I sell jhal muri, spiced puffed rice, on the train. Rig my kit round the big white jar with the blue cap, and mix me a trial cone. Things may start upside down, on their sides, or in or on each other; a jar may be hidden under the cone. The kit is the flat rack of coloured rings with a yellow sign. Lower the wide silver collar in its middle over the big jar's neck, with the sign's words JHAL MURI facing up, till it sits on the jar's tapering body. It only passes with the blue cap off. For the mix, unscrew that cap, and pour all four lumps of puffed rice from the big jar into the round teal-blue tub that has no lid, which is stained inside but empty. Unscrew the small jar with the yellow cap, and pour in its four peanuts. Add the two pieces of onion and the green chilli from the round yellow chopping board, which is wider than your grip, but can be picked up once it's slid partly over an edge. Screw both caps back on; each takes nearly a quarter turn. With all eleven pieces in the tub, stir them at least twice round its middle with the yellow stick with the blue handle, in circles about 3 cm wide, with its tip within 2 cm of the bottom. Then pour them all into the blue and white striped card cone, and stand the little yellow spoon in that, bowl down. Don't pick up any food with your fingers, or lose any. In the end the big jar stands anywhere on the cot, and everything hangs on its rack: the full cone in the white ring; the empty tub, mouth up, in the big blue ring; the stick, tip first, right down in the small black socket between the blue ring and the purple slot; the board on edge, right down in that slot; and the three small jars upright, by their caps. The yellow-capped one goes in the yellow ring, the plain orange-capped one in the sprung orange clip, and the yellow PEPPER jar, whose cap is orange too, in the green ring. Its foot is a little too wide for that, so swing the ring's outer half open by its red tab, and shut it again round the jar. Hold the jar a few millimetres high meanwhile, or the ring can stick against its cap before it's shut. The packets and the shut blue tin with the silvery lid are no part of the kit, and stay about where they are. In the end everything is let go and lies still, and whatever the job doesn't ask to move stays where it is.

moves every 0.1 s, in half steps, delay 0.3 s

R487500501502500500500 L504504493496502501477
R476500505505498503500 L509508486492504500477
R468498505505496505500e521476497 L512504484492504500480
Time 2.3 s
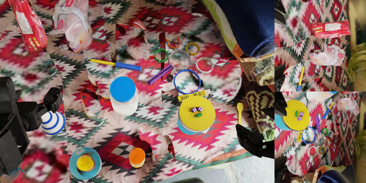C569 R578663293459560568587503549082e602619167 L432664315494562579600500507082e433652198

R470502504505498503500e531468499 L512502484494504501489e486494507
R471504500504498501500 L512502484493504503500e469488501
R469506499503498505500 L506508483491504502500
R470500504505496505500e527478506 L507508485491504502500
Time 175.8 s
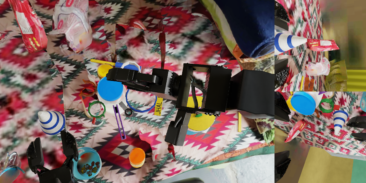C569 R488642311413541528454412488063e625607266 L438682285468519593595509531061e403628177

R506500493501502506500 L494500507
R504498493501500506500 L496500507499496496500
R506498493501502506500 L496500507
R506498493501502506500 L496500507499496496500
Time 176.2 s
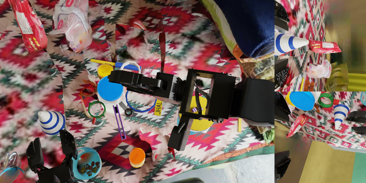C569 R489640309411534530461409487063e627607263 L436683286466521592594506534061e404628178

R504498491500500508500 L497502505
R506496493502502509500 L497502505499496496500
R506498493501502506500 L497502505499496496500
R504498491501502506500 L494500507499496496500
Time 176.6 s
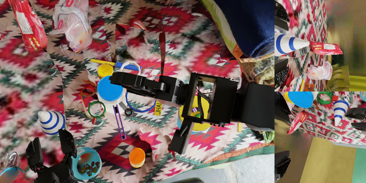C569 R489639308409529530466407486063e628606262 L436684286465523591593504535061e404629178

R506496493501502506500 L496500507499496496500
R506498491500502508500 L496500507499496496500
R504500493 L497500505
R503504495 L499498506
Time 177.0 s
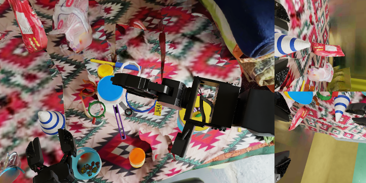C569 R490637307408523532471405486063e630606260 L435685286463526589593502538061e404629178

L499498504
L499498504
L499498504
L499498504
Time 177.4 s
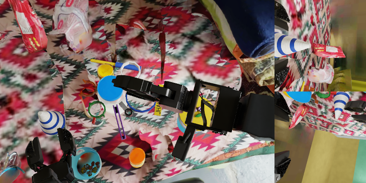C569 R490637306408521532474405485063e630606259 L434685287463526589592501539061e404629178

L499498504
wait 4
L493506523
L487510540
L482506543
L486504534
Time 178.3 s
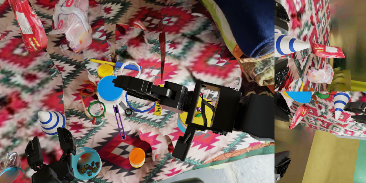C569 R491637306408521532473405486063e630606259 L434685288463527589592501539061e404630179

L492502519
L495504515
L494506517
L492504517
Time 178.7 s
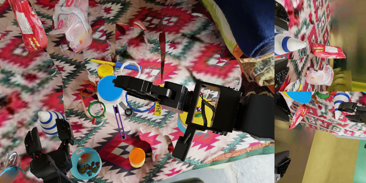C569 R491637306408521532473405486063e630606259 L432686295462526589592500539061e405632181

L493504515
L493504513
L495504513
L495504513
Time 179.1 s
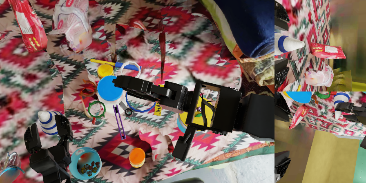C569 R491637306408521532473405486063e630606259 L430687298462526589592500539061e406633183

L496504509
L497502503
hold
hold
